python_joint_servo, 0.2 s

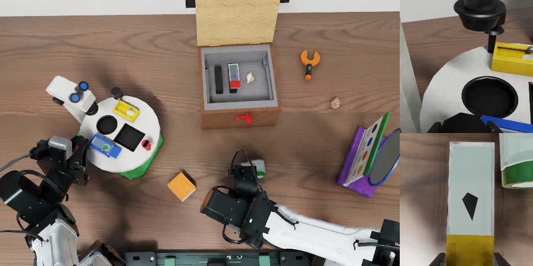R joints 65 81 35 -32 26 59, 172 -64 52, 48 -2 -88, 3 -100 4, 25. L joints 42 61 13 20 56 24, 277 318 164, 93 -27 -26, -27 -96 0, 25. Camera 19 23 914, 35 2 -94, 0 -100 -2
right.servo_j([1.138, 1.410, 0.615, -0.555, 0.454, 1.028])
right.gripper.move(0.025)
left.servo_j([0.729, 1.065, 0.230, 0.345, 0.972, 0.423])
left.gripper.move(0.025)

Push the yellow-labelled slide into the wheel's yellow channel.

right.servo_j([1.137, 1.387, 0.637, -0.557, 0.467, 1.023])
right.gripper.move(0.000)
left.gripper.move(0.021)
